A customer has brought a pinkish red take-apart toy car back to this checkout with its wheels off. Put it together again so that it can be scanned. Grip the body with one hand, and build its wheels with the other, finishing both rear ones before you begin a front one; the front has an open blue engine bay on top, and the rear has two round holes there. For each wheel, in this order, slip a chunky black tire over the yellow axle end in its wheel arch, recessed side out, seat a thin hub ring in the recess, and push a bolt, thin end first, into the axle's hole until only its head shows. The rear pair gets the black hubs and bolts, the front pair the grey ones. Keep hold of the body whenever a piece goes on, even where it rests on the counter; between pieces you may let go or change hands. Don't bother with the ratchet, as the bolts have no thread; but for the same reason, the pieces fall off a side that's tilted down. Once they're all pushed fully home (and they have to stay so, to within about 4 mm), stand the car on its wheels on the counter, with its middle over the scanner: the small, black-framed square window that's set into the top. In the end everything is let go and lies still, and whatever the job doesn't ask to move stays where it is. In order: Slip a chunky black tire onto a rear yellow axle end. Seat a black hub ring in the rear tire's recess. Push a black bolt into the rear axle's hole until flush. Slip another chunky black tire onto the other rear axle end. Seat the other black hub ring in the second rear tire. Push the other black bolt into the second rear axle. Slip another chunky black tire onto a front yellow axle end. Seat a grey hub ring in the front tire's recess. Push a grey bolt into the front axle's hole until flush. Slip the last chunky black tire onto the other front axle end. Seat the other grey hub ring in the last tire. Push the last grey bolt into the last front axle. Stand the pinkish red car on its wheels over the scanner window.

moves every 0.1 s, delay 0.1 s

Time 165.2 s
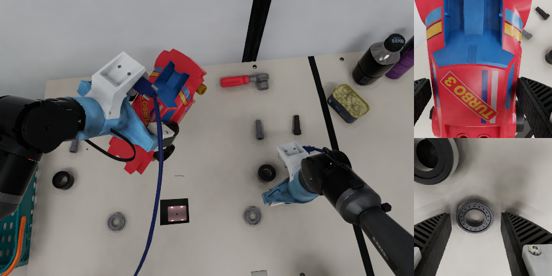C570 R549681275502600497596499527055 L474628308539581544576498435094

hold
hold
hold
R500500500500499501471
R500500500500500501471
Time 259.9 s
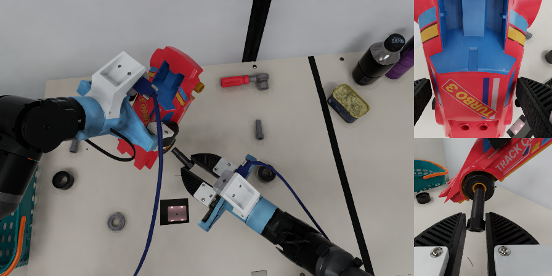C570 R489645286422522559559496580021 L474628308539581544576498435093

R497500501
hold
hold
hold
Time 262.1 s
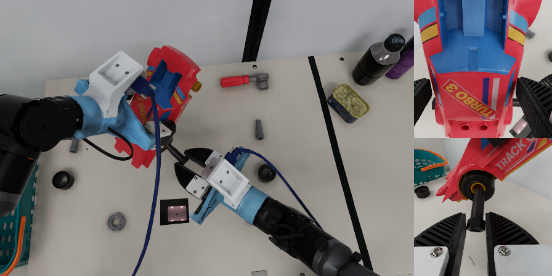C570 R486646289424533555558499581021 L473628309538581544576500435093

R500495499 L503500498
R500495499 L503500498
R500495500 L503500498
R500495500 L502500499
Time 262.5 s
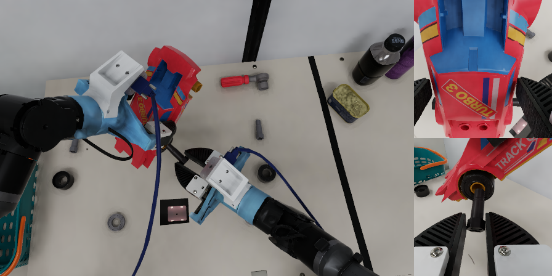C570 R486646289424534556559498581021 L473628308538581544576500435093

R500495500 L502500499
R500496500
R499496500
R499497500
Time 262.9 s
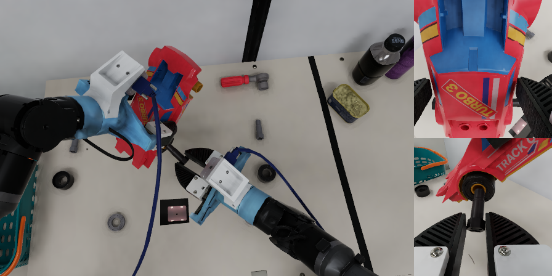C570 R486645288424534556558498581021 L474628308539581544576499435093

hold
L496501501
L495501502
L495501502
R502499500497500497490 L496501501
R504496500494500494490 L497501501
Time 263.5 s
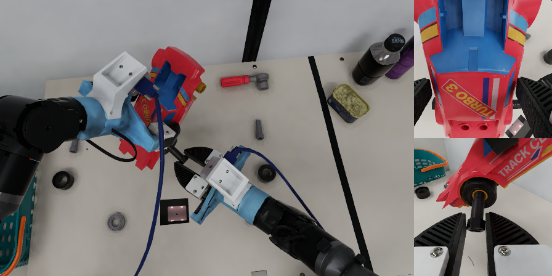C570 R486644288424534555558498581021 L475628308540581543576498435093

R502495500492500491490 L497501501
R501493501492500490490 L498500501
R500493502493500490490 L498500501
R501493503493501491490
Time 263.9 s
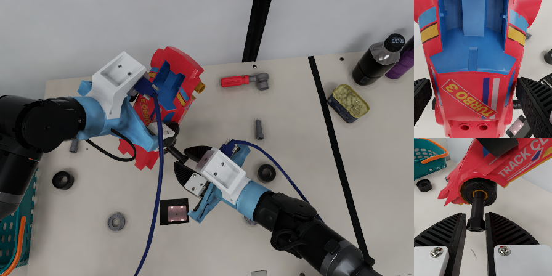C570 R486643288427546551557500582021 L474628308539581544576498435093

R500493504494501491490
R500494504498502496490
R500495504
R500495504
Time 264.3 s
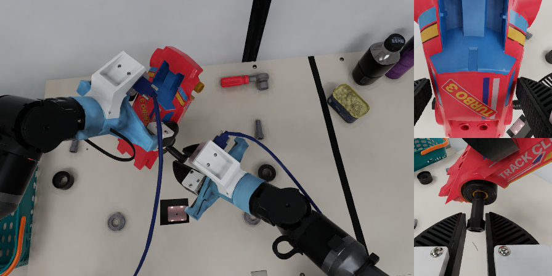C570 R486642288430553548557502582021 L474628308539581544576498435093

R500495503
R499495503
R500495503
R500496503
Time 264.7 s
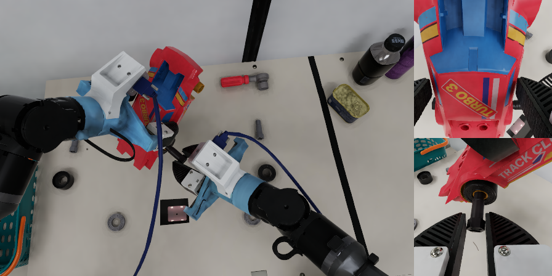C570 R486642288430553548557501582021 L474628308539581544576498435093

R500496503
R500496503
R500496503
R500497503
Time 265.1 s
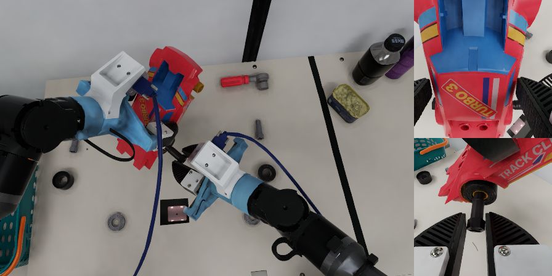C570 R485642288430553548557501582021 L474627308539581544576499435093

R500497502
R501498502
hold
hold
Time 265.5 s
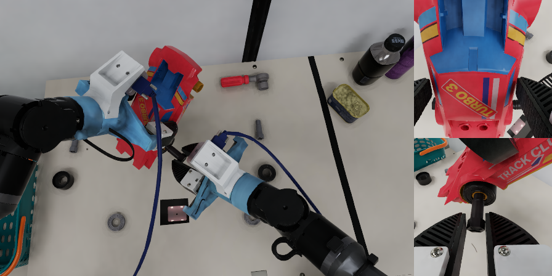C570 R485641289430552549557500582021 L473627308539581544576499435093

hold
R497499504
R498499504
R498499504
R499503501
R499503501
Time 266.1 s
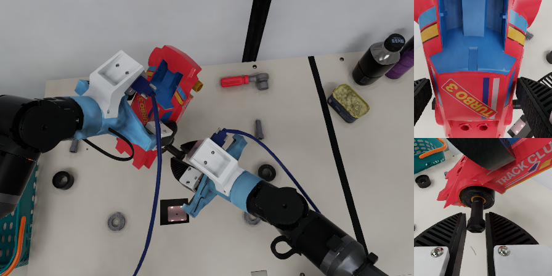C570 R485640290430551549557500582020 L473627308539581544576499435093

R500503501
R500504501
R500503500
R499503499
R500503499
R500503499
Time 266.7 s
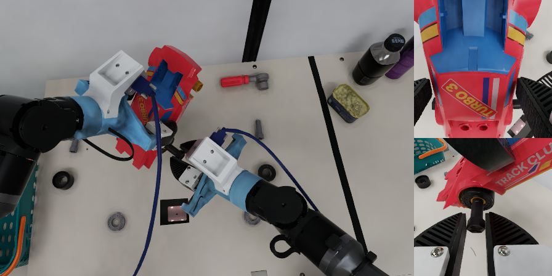C570 R485640290430551549558500582020 L473627308539581544576499435093

R500502499
R500502499
R500502499
R500502499
hold
R497502503
R497502503
R497501502
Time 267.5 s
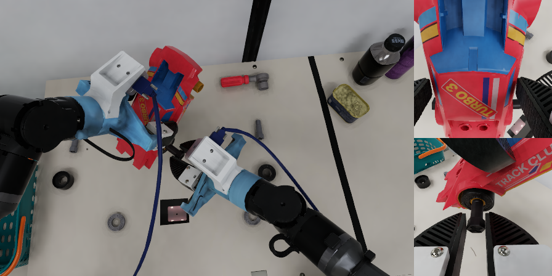C570 R484641291430552549558500582020 L474628308539581544576499435093

R499501501
hold
hold
R498501502
R498501502
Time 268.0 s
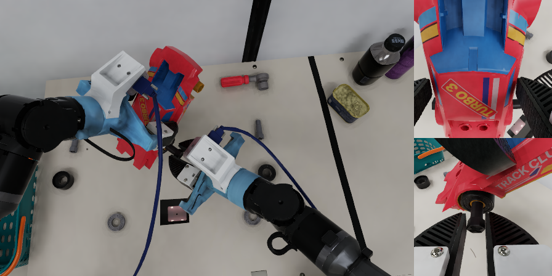C570 R484641291430552549557500582020 L474628308539581544576499435093

R498501501
hold
hold
hold
R500501500499499500515
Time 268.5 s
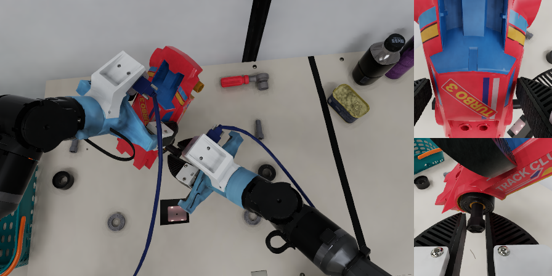C570 R483641291430552549557500582020 L474628308539581544576499435093

R500501500499499500515
R500501499499499500511
R501503499
R501503499
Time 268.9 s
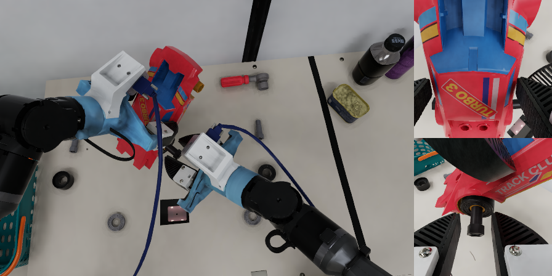C570 R483640291430551549557500582033 L474628308539581544576499435093

R501503499
R503505497501501501500
R506506495502502503500
R509508492504503505500
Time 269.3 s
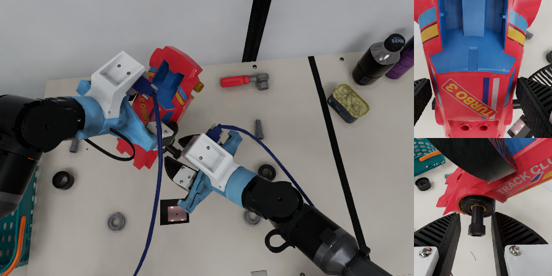C570 R483641291429550549557501582033 L474628308539581544576499435093

R511507491505504506500
R512505491507505507500
R510504489508504508500
R508501489509503510500
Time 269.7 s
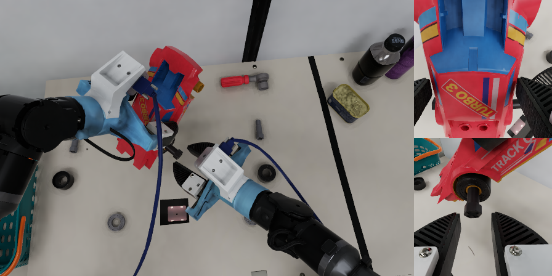C570 R488645289429544556562501578033 L474628308539581544576499435093

R507499490509504510500
R504495493508503509500
R501494496507503508500
R500494498505502506473
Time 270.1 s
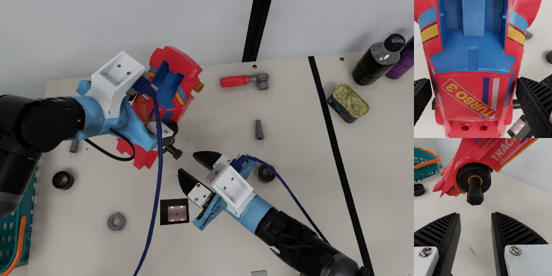C570 R489645286428533561565500576033 L474628308539581544576498435093

R499497498503500503473
R500500498501500501485
R499501497
R499502497
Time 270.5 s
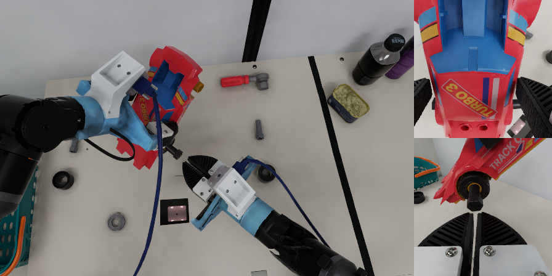C570 R489644287428529563566500576004 L474628308539581544576498435093

R499501497
R500501498
R497500502
R493500505
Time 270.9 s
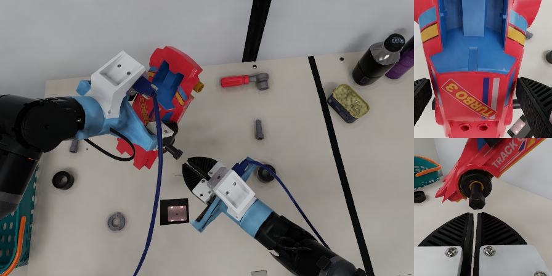C570 R489645286427530562565500576004 L474628308539581544576498435093

R490499508
R488495511
R487493512
R487493512
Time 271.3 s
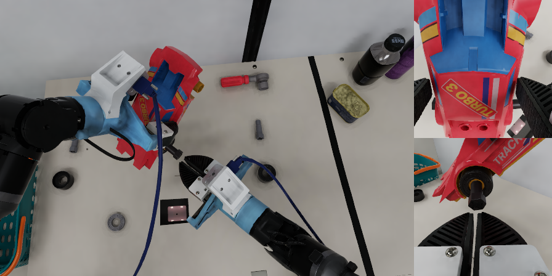C570 R486646288428531562565500576004 L474628308539581544576498435093

R487494512
R486494513
R488494510
R491495508
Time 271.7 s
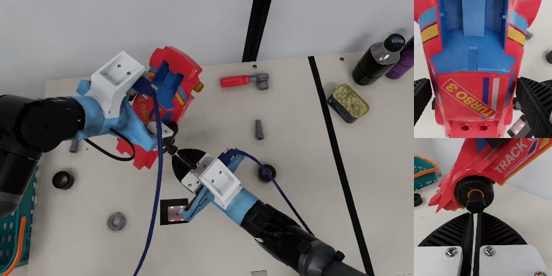C570 R482646291427530562565500576004 L474628308539581544576498435093

R494495505
R496496504
R497496504
R497496503
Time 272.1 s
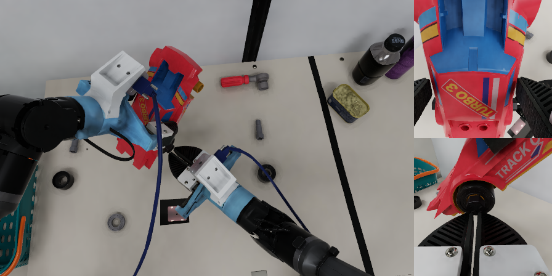C570 R481646292427530562565500576004 L473628308539581544576499435093

R500496501
R504496499499500499500
R508496495498500497500
R513496492497501496500
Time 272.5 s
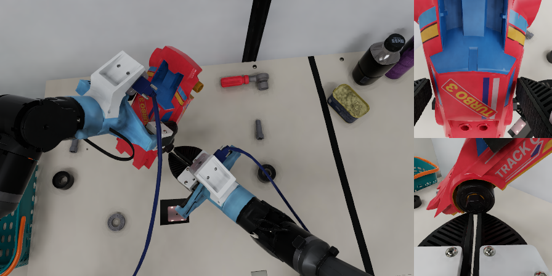C570 R482646292428531562565500576004 L473628308539581544576499435093

R513498490497500496500
R513500490497500497500
R509503492497500498500
R507502496
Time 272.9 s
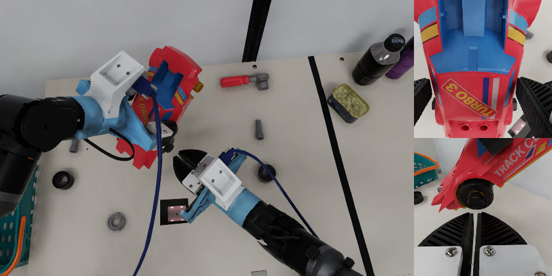C570 R485645289429534561565500576004 L473628308539581544576499435093

R505501498
R504501499
R504501499
R504501499
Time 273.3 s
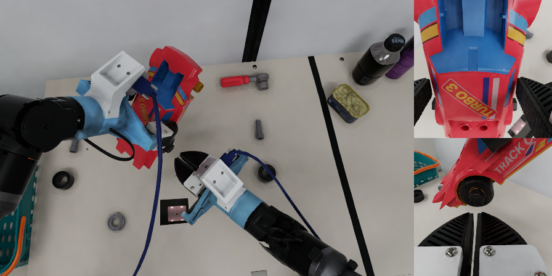C570 R485645289429535561565501576004 L474628308539581544576499435093

R503501499
R502501500
hold
hold
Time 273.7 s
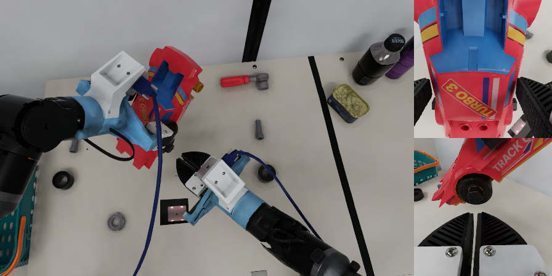C570 R486645289429536561565501576004 L474628308539581544576499435093

hold
hold
R507502493
R514504487
R531510491499505499506 L501501499
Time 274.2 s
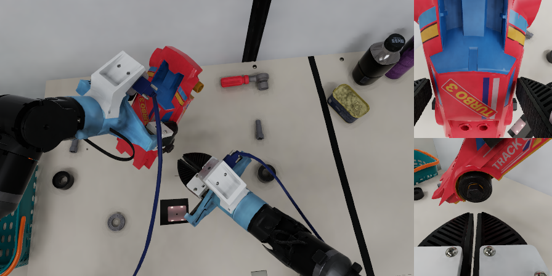C570 R488646287429536561565501576004 L474628308539581544576499435093

R544514499499509498506 L502501498
R554516506498514498519 L503504496500498501490
R558517509498516498517 L503506494500496501490
R560518512497518498525 L503509491499493502490
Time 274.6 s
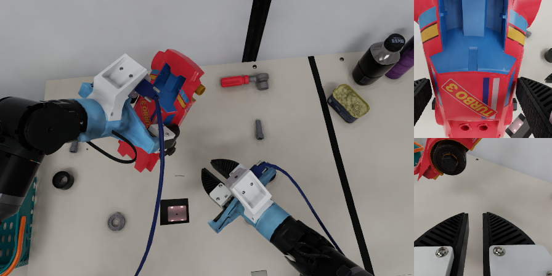C570 R505652286439541568574500567023 L475629306538582543577498436093

R562519515497520498517 L503511490500491502490
R558522513497519498524 L505513486499487502490
R554524511497518498517 L506515483499484503490
R547525508498516499515 L507517479498482503490
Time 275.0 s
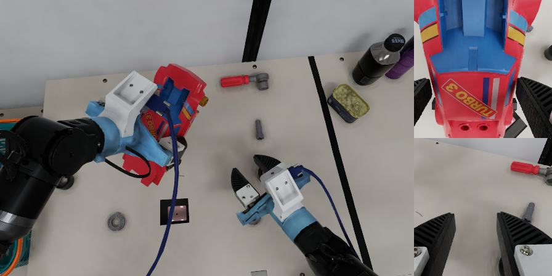C570 R525660290456547577587500549054 L477634299530585544584498446093

R543528507498515499507 L507518477498480503490
R527527505499510499500 L508518476498479502490
R514524503500505499500 L508517475499478502490
R504513503 L508517475498478502490
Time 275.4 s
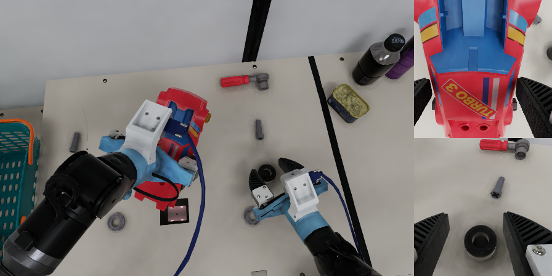C570 R535670291466550580592501539060 L481640289518588545594499466093

R502504503 L507517475498479503490
R501500503 L506519473497479503490
R502500503 L504523473496479504490
R502501502 L504526473495479504490
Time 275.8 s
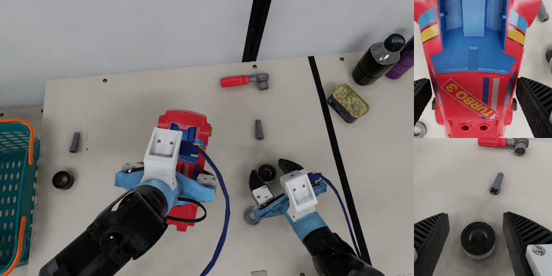C570 R535670291466549580592500538060 L486645279507589545599498488093

R502501502 L503528473494479504490
L501526479495483504490
L498522485497487504490
L495515494499492505490
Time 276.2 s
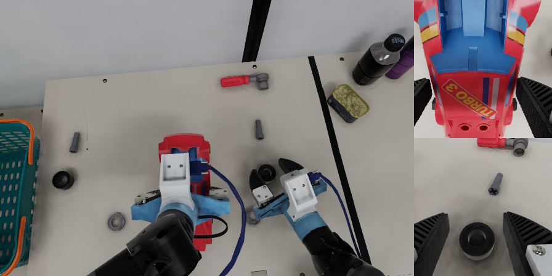C570 R535670291467549581592500538060 L490652271499592540600497508093

L493509499500496505490
L492506502500499505490
L492504503501500505490
L492504503501500505490
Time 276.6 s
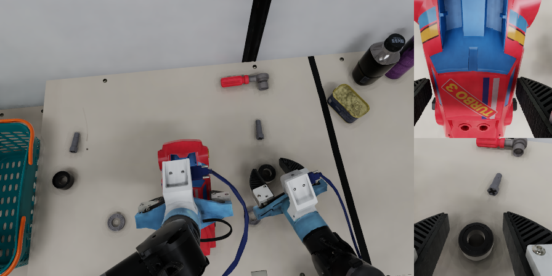C570 R535671291467549581592500538060 L490653270498592539599498512093

L492504503501500505490
L493504503500500504490
L496503501
L498502501
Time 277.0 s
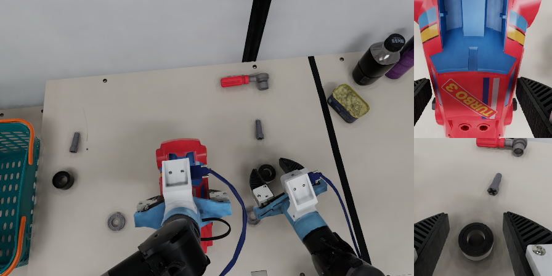C570 R535671291467549581593500538060 L488654270495592539599501512093

hold
hold
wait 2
L499503504498500500490
L498507508495500499490
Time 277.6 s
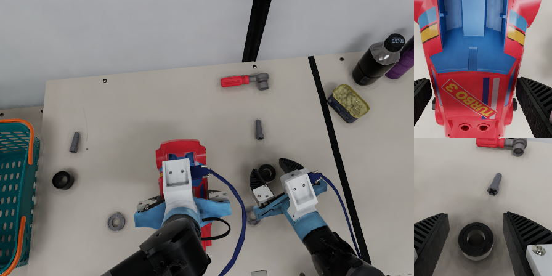C570 R535671291467549581593500538060 L488654270494592539599502511093

L499509510494499499490
L501509511493499498490
L504508510494500497490
L504508509494500497490
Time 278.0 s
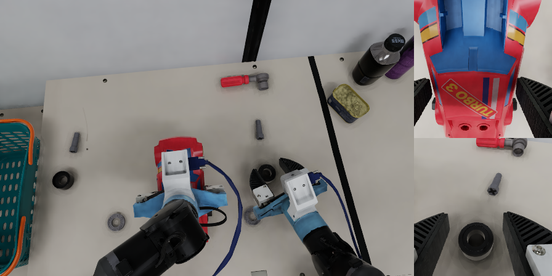C570 R535671291467549581593500538060 L486658274493594532599504512093

L503508509494500497490
L504508510495500497490
L504508509496500497490
L505508509496500497490
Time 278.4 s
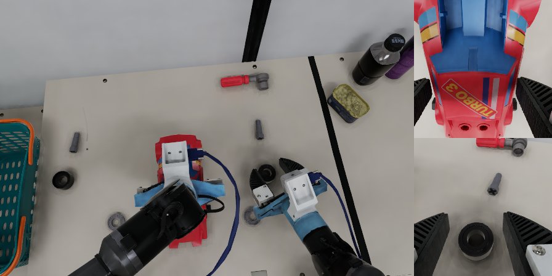C570 R535671291467549581593500538060 L486662277493596526599504512093

L505507509496500497490
L506507509496500496490
L505506509497500496490
L505506508497500497490
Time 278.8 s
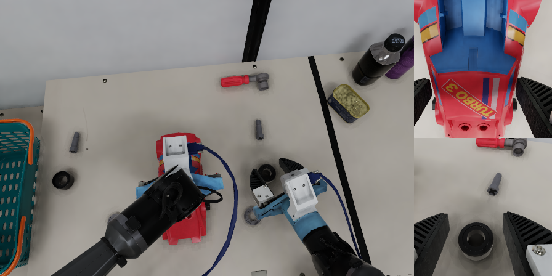C570 R535671291467549581593500538060 L485665279494597521599504512093

L506508508497500497490
L505510508496500497490
L504508505497499498490
L504506502498499498490
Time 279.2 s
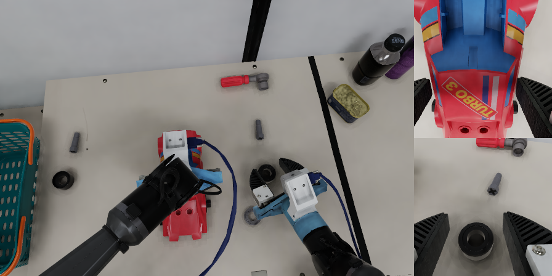C570 R535671291467549581593500538060 L485667282495598519599503511093

L505504500
L504503499
L505503499
L505503499
L504503499
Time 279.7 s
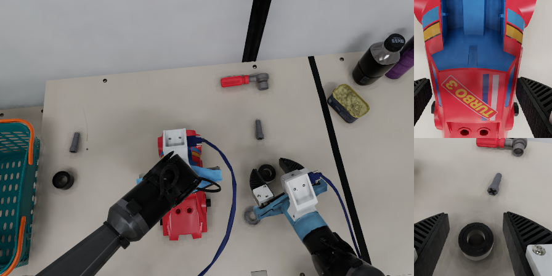C570 R535671291467549581593500538060 L485668282495598519599503511093

L503502499
L503501500
L502501500
hold
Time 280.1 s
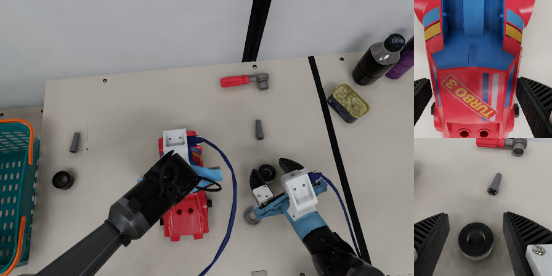C570 R535671291467549581593500538060 L486668282496598517599502512093

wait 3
L501501501
L500503502499500500490
L500504502
L500505502498500500490
L500505502
L500506502498501500490
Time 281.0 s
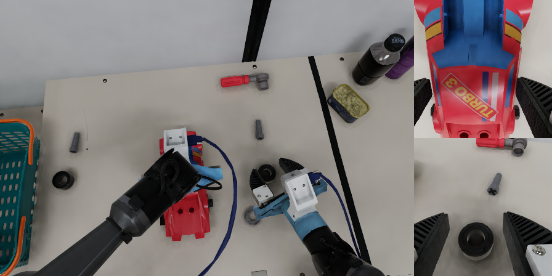C570 R535671291467549581593500538060 L486669282496599517599502513093

L499506502
L499507502498502500490
L499505501
L499504500
